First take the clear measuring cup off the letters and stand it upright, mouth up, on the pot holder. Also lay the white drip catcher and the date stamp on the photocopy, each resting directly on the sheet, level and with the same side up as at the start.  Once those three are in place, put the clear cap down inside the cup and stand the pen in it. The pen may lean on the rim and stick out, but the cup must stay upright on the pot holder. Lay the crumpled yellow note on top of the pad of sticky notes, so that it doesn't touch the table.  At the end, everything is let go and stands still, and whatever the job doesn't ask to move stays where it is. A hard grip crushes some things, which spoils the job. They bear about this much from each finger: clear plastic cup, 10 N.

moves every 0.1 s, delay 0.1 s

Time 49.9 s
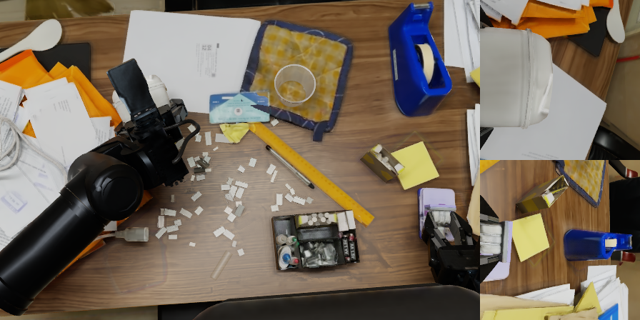C578 R591709265499562579600500502034e605624154 L460712316475582551590500543088e422647223

L503505538e522502523
L502507537501501499490
L502509537
L501505523
L503508518
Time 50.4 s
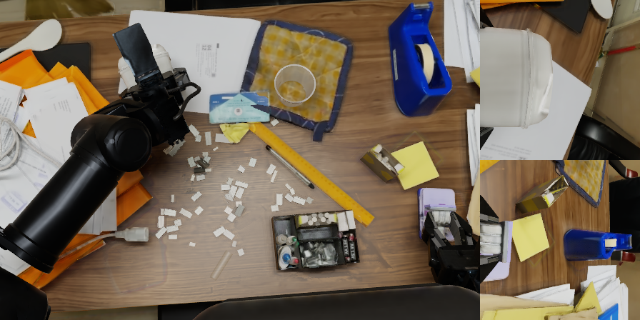C578 R591709265499562579600500502034e605624154 L460716332477582553591499541088e431647234

L502513517
L502514517
L501506511
L501506506500501501490
L501509504
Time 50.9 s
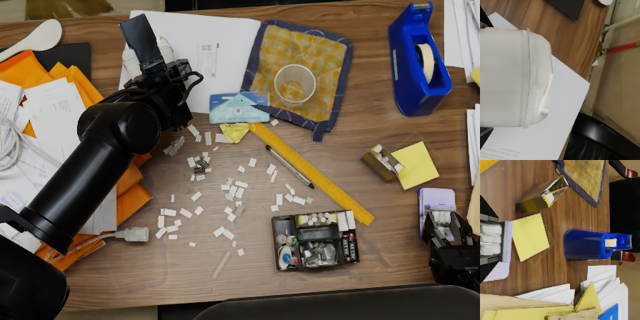C578 R591709265499562579600500502034e605624154 L461722339477582553591500541088e437646240

L501510503
L502508503
L502506503
L502505502
L501505502
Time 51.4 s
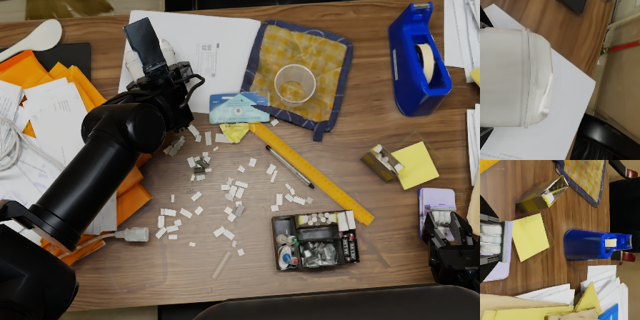C578 R591709265499562579600500502034e605624154 L461727339476582552591500540088e439646241

L501505503
L501504503
L501501502
L501499502
L501498502
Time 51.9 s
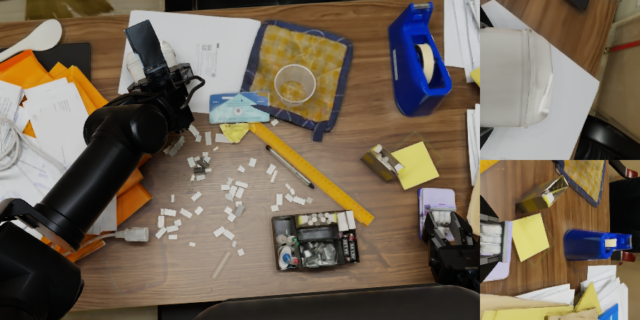C578 R591709265499562579600500502034e605624154 L461729339476582552591500540088e440646242

L501498502
L501499502
L501499501
hold
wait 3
R488498505500498500490 L500500500500500500518
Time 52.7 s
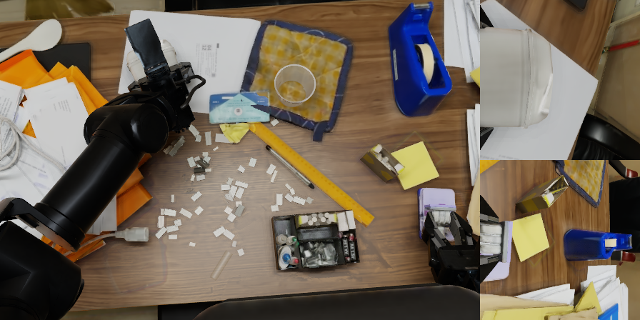C578 R591709265499562579600500502034e605624154 L461728340477582553592500540088e440646242

R476497510500497500490 L500500500500500500518
R467495516501495501490 L500500500500500500514
R465494517501494501490 L500500500500500500505
R466494518500494500490 L502487494
R466495519500494500490 L504473488
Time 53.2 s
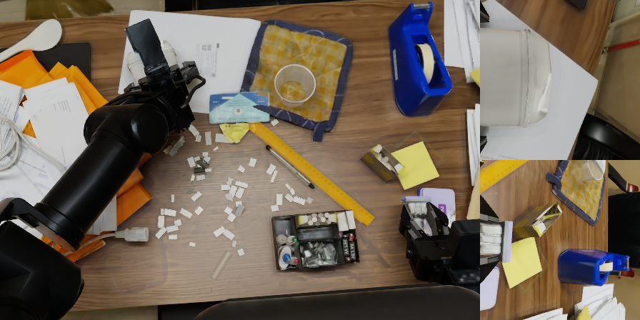C578 R579708269494563578600500508034e605628157 L461727340476581553591500540105e440646242

R478496514501496500490 L504479490
R480496513501497501490 L505482486499504499500
R477498514500496500490 L506479479496507500500
R478496515501496500490 L504480482497506500500
R476496517501496500490 L507486479497507500460
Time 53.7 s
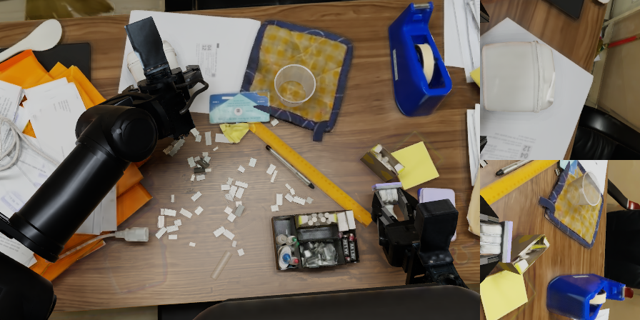C578 R567707275488563577599500515034e604634163 L464715333479583552594501535105e431646236

R472498519501495500490 L509490470495509500460
R467496524501495501490 L511494465494510500460
R468497525501495500490 L511498465495510501460
R468497526501494500490 L511502464495510501470
R469499526500494501490 L511504463494510500481
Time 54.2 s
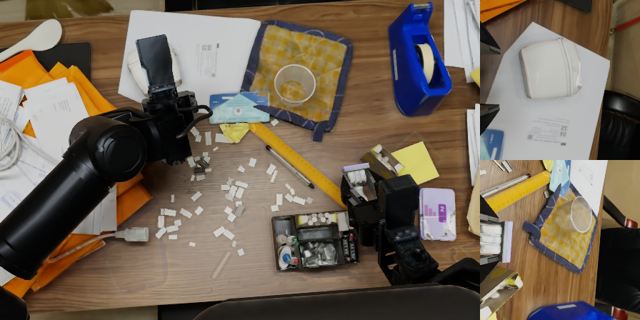C578 R553707283482563575597499524034e601643172 L470711319487587548598504519047e424645231

R469499527501494501490 L511505463494510500494
R469498527501495500490 L511504463494510501500
R469499526500495500490 L511504463494510501500
R469498528501494500490 L511504464494510500500
R470499528501494500490 L511505463494510500500e497503487
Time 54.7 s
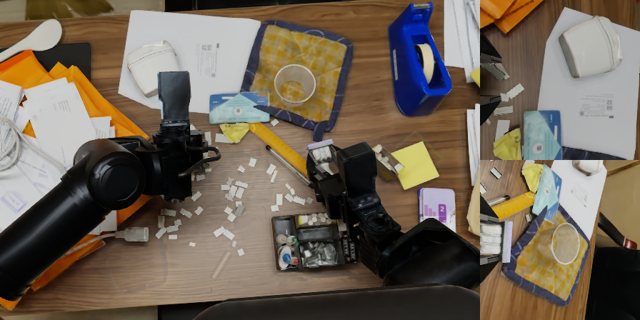C578 R538707294475564573595500533034e595651186 L477712301495591541600505502035e420645226

R470499527501494500490 L511505463494510501500e499504487
R470499527501494501490 L511504463494510501500
R470499527500494500490e492508538 L513503464494510500500
R470500528500495500490e493507540 L511504463494510500500
R470498529501494500490 L511504463494511501500
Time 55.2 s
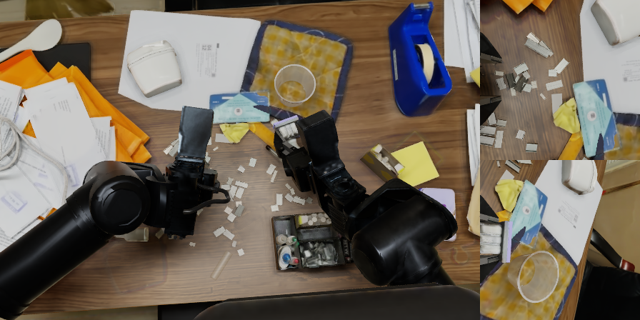C578 R523709305468564570591500542034e589657201 L483714284501595533598505483035e419646221

R471499529501494500490 L511504463494511501500
R471500528501494500490 L512504464495510500500
R472500529500495500490 L511504463494510500500
R472500529500495500490e490497541 L511504462494510501500
R473500530501494500490e492494543 L511503463494510501500
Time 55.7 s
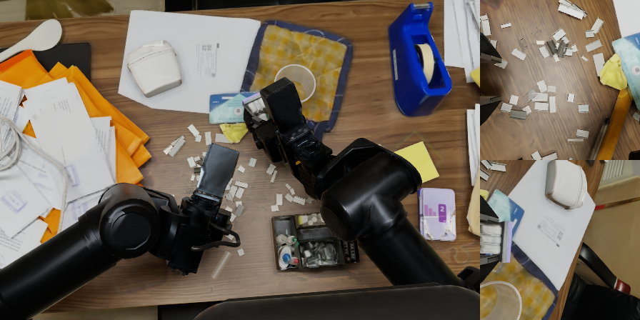C578 R509710317461565566587501550034e582658218 L489716267505597523594504465035e419646219

R476502532501494499490 L513503462494511500500
R477503532501494499490 L511503467495509500500
R476502532501494500490 L510502471495508500500
R479505533500494500490e486485541 L507502479496506500500
R480507533500495500490e485482542 L505501486498504500500
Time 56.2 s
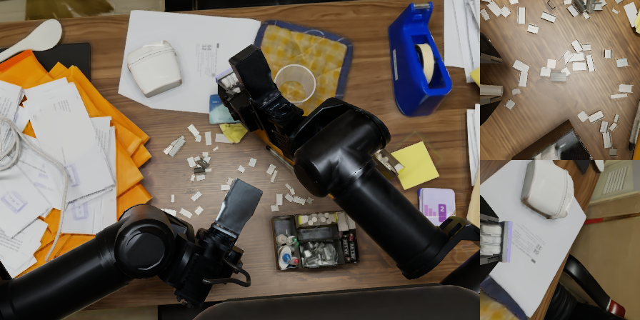C578 R497713331455565561581501558034e575654235 L495717252507599514587501451035e420648217

R489502523501497499490 L503501492
R490505517501497499490 L502500495
R489511515500496500490
R490514516500496499490
R494506511e493488519
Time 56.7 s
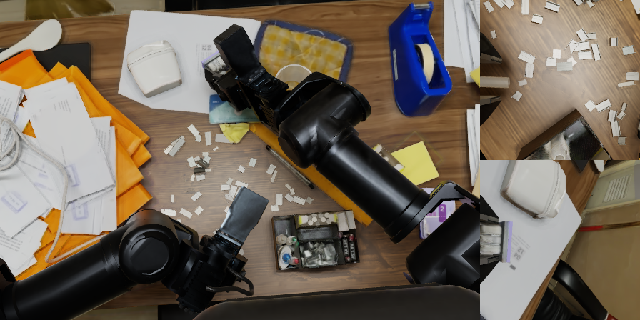C578 R491718340451565559577501563034e568648247 L496717249508599513586500449035e421648217

R496506506e497491514
R500509505
R500511503
R497508501
R498507501
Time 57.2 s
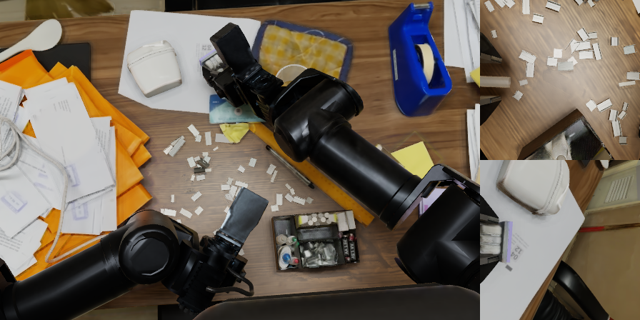C578 R490722343451565558577500564034e564645253 L496717249507599513586500449035e420648217

R498506501e497494508
R498506501e497493509 Le497497506
R500505503501498498490 Le497497506
R501504503 L499500502
R498501501
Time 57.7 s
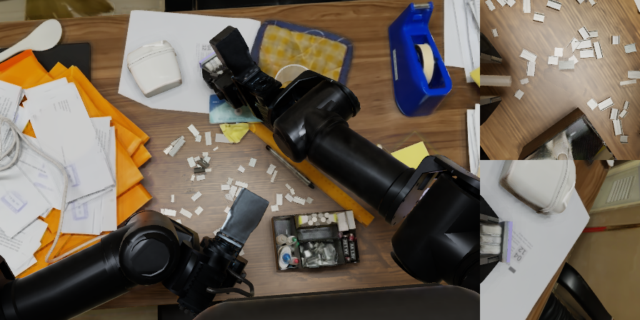C578 R489725343451565558576500565034e562643255 L496717249508599513586500449035e420647218

hold
hold
hold
hold
hold
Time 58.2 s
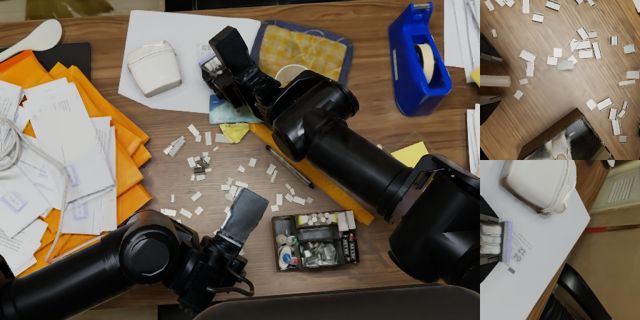C578 R489725343451565558576500565034e561643255 L496717249508599513586500449035e420647218

hold
hold
R500500500500500500522 L501509500
R500500500500500500522 L502517501
R500500500500500500518 L502522501
R500501500500500500505 L503522500499500500500
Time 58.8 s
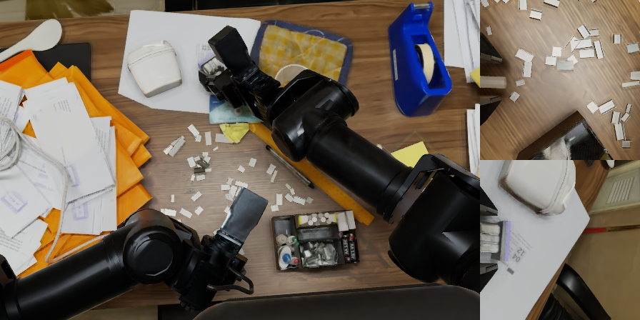C578 R489725343451565558576500565052e562643255 L496721250508599513586500449035e421648218

R506489493 L503518500
R512477486 L502513500
R515474482496504500500e545504495 L502506501500501500465
R515478481491508498500e532499499 L501502501500501500465
R511483483489508496500 L501499501500500500477
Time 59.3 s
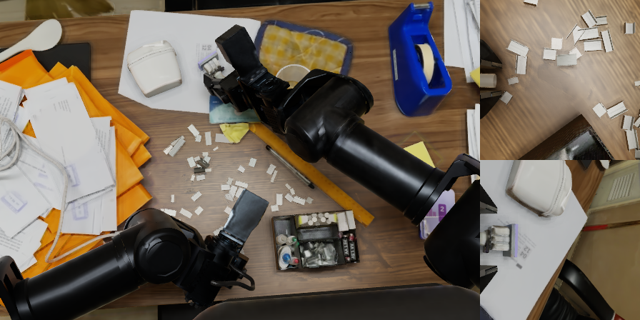C578 R493718338454569557579502561054e573645253 L497728250508599511586499449018e423649218

R507485484488510497500 L501500500500500501489
R506492481487512497523 L500489502500500500488
R503495479486512498523 L499478505500500500488
R502498479487511498516 L497469510
R502500481488511498500 L496466511
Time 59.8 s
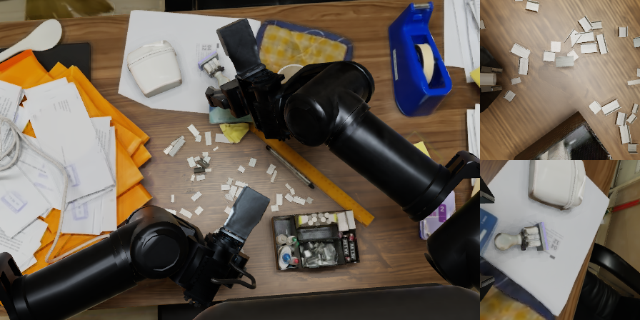C578 R498713329470583547590507544075e574645253 L497723250507599510586499448013e422648219

R500501485491508499500e496499502 L497473509
R500503483490508499500e497498503 L498488506
R507504482488510495500 L499497502
R503502488492507498500
R499503488493506499500
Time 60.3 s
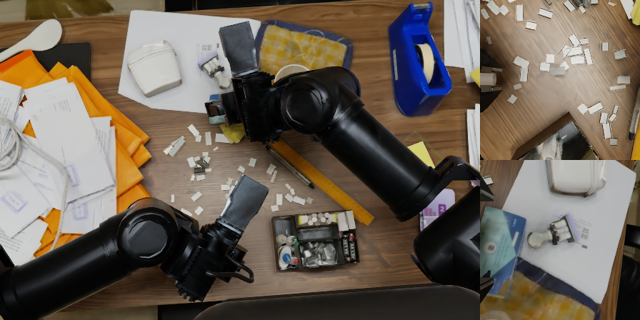C578 R499714320482592534596509527077e569646252 L496714252507599511586499449013e420647221

R502505486491508498500e497498502
R499504485491507499500e498497504
R503502494496504498500 Le496495506
R503502495496503498500 Le496495507
R502502493495504499500
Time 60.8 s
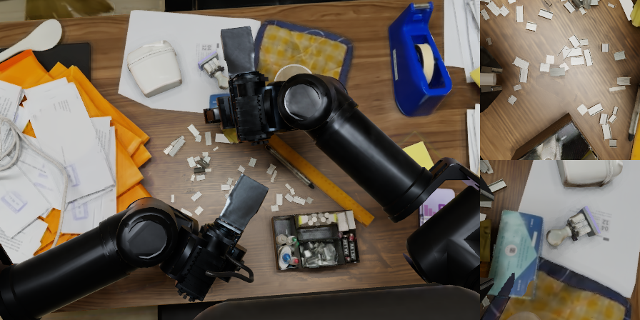C578 R500715315488596526598508516077e568645252 L495714253507599511586500449013e420646222

R501502492495504499500e503497505
R501502492495504499500e505496506
R504503494497503497500
R503502495497504498500
R501502495497503499500 Le496495507
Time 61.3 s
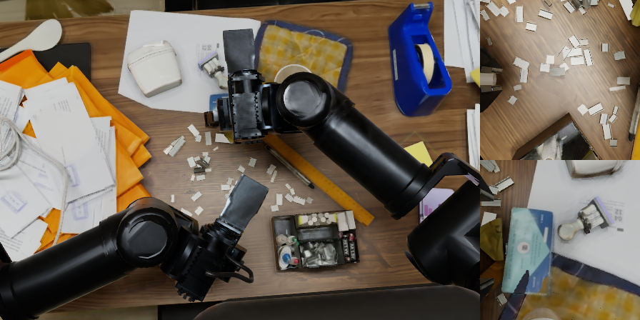C578 R501716311492598519599507509077e568645253 L495714253507599511586500448013e420646223

R500502497e504496505 Le496495506
Re506496506
R503501501
R502500501
hold
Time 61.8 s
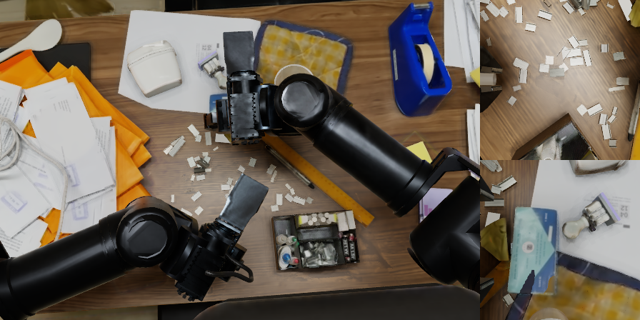C578 R501716310493598517600506507077e568644254 L495714253507599511586500448013e419645224

hold
hold
hold
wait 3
R499510499500498501500
R499519499499496502500
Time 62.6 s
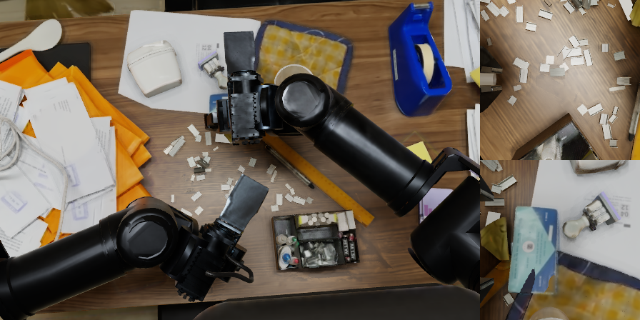C578 R500717310492598517599507508077e568644255 L495714253507599511586500449013e419645224

R500525500499496501500
R499525503500496500500
R498520503
R499514503e494492509
R499506502500500500467e499494507
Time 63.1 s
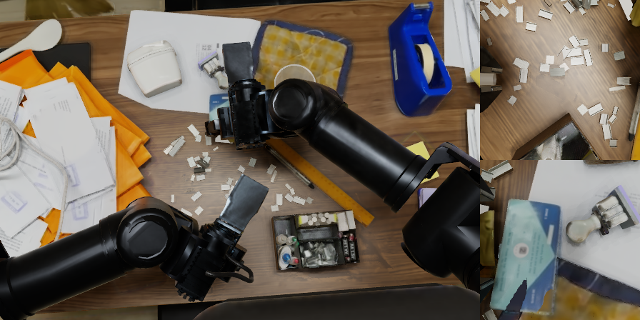C578 R500728311489598515599509513077e565642257 L495714253507599511586500449013e419645224

R502502502501499499467
R501500501500500500476
R500501500500500500494
R500501499500500500494
R500500499500500500494
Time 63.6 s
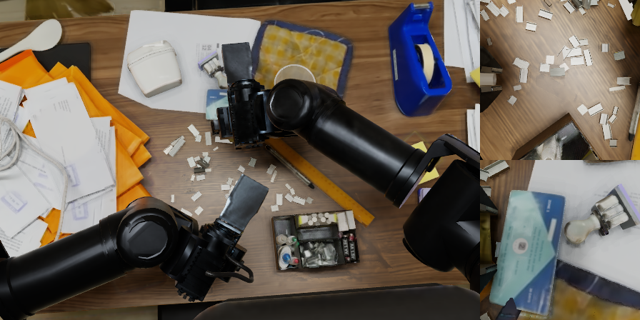C578 R500729311489598516599509513051e565640258 L495714253507599511586500449013e419645224

R502490500500500500504
R505479500
R507467501
R508461501
R505475502
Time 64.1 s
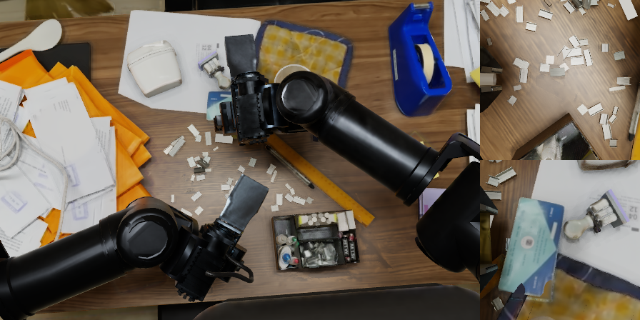C578 R502719311490598515599508513051e569641258 L495714253507599511586500449013e419645224

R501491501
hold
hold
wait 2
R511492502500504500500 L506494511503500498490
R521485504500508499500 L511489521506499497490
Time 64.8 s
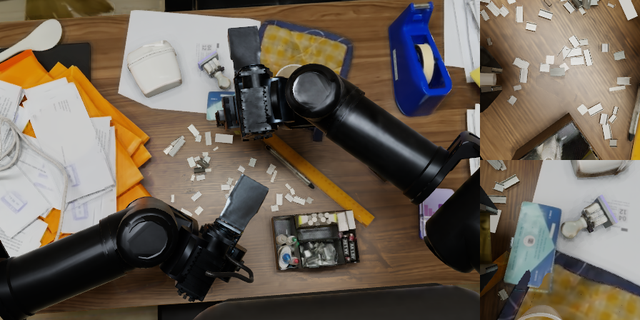C578 R504714311489598516599509511051e574642257 L496714253508599512586499448013e419644225

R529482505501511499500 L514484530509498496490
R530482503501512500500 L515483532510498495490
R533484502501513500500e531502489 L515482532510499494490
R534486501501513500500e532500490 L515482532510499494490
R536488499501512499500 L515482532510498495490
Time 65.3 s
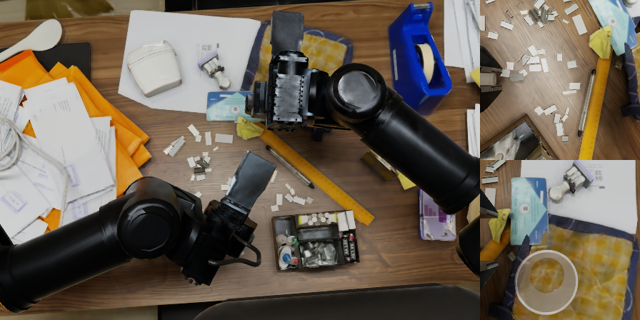C578 R517706314493598519599508492045e584643254 L502707267514595527587501450013e420644227

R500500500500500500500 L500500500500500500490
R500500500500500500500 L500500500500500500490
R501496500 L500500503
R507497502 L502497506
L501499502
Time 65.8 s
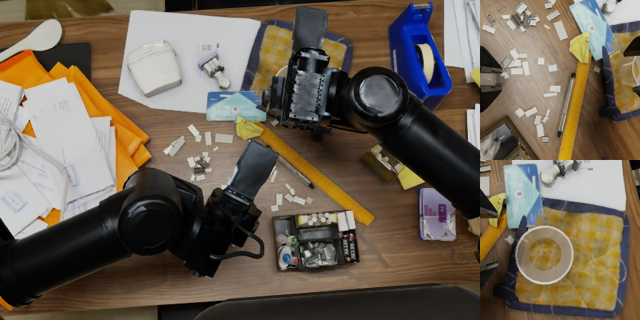C578 R523703314495598520599508486045e589643252 L503704271516594531587501451013e421644229

hold
hold
R490508498497498500524
R482516496493495499524
R477518496492494499517
R479515499493495500505
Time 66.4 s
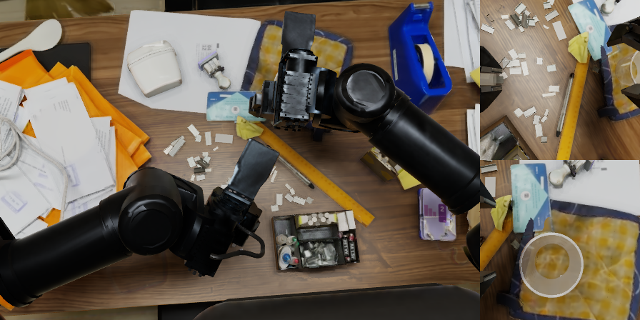C578 R517709312496599512599505490068e584642255 L503704272516593532587501451013e421644229

R483512499495496500500e485487519
R491507500497498499500e495488515
R495505503499498498500
R494506502498498499500
R492506499497497500500
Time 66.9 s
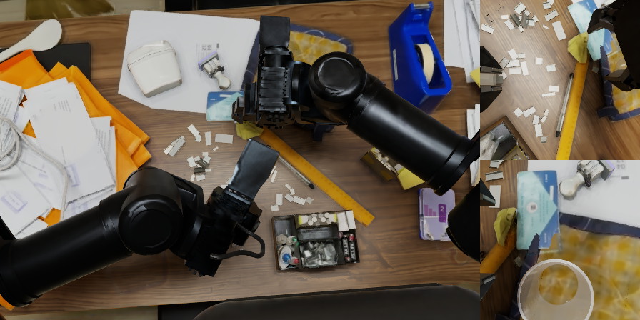C578 R512713311496600506600504494069e578638261 L503704272516593532587501451013e421644229

R493505500498498500500
R494504501498499500500e494490510
R494504500498499499500e495489511
R497504502499498498500
R496503502
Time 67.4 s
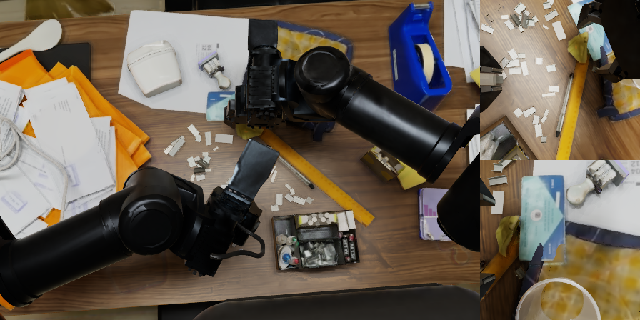C578 R509716310496600501600504497069e573635264 L503704272516593532587501451013e421644229

R497502501
hold
hold
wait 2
R499509500
R499519500
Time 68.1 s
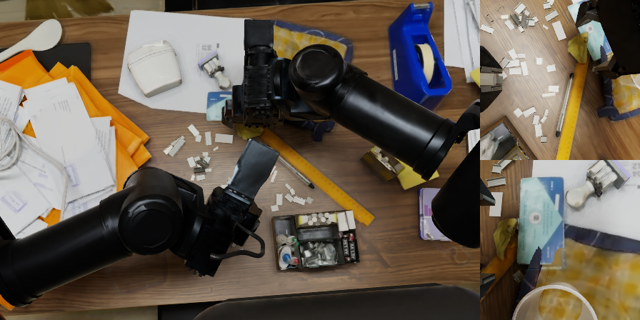C578 R508717311496600501600504498069e571635265 L503704272516593532587501451013e421644229

R499524499499501499500
R500525499
R499519499
R500514499
R499507500500500500473
